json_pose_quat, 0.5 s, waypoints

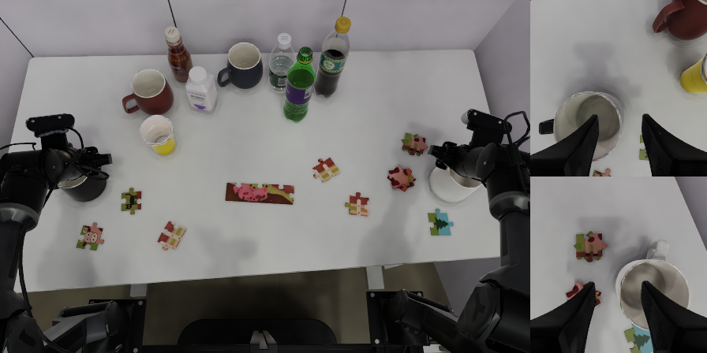R 305 -422 113, 42 -15 -89, -36 -93 -2, 46. L 311 351 115, 43 8 -90, 14 -99 -1, 45. Camera -3 -2 848, 35 -3 -94, -2 -100 2
{"right": {"position": [0.305, -0.422, 0.113], "rotation": [0.034, 0.956, -0.180, 0.228], "gripper": 0.046}, "left": {"position": [0.311, 0.351, 0.115], "rotation": [0.023, -0.972, -0.069, -0.224], "gripper": 0.045}}

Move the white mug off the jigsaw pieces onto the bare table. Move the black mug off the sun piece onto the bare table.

{"right": {"position": [0.305, -0.424, 0.074], "rotation": [0.033, 0.958, -0.182, 0.221], "gripper": 0.045}, "left": {"position": [0.311, 0.352, 0.077], "rotation": [0.021, -0.972, -0.073, -0.221]}}
